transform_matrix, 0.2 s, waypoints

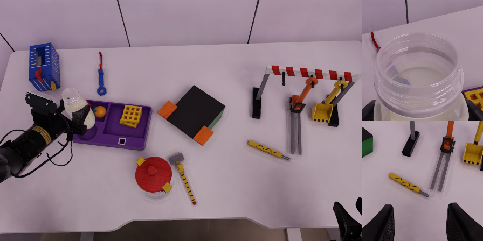R 99 -284 261, 86 12 -50, 12 -99 -2, 35. L 390 294 143, 82 -35 -46, -39 -92 -1, 53. Camera -6 7 850, 44 2 -90, -1 -100 -3
right matrix: 0.498 0.124 0.858 0.099 0.042 -0.992 0.119 -0.284 0.866 -0.023 -0.499 0.261; gripper: 0.035
left matrix: 0.420 -0.393 0.818 0.390 -0.187 -0.919 -0.346 0.294 0.888 -0.008 -0.460 0.143; gripper: 0.053

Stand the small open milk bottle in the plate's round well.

right matrix: 0.497 0.122 0.859 0.099 0.042 -0.992 0.116 -0.285 0.866 -0.021 -0.499 0.261; gripper: 0.036
left matrix: 0.386 -0.420 0.821 0.372 -0.184 -0.908 -0.377 0.301 0.904 -0.005 -0.428 0.149; gripper: 0.042
